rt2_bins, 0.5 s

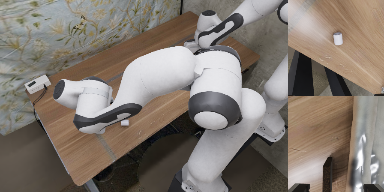R 480 -242 148, -2 0 -100, -45 -89 0, 55. L 398 432 260, -14 -51 -85, 65 -69 30, 78. Camera -57 622 1035, 45 -37 -81, -63 -78 0

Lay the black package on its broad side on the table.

0 122 142 109 128 128 131 75 166 214 100 82 178 200 0
